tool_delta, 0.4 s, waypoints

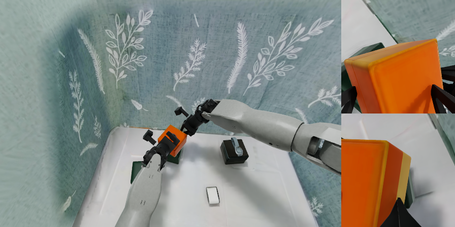R 55 701 487, -55 83 -2, 42 30 86, 0. L -10 694 427, 24 62 75, 61 -70 38, 90. Base. Camera 837, 0 75 66, 100 0 0

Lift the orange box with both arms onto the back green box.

R492500510502500501500 L495497507498499500499
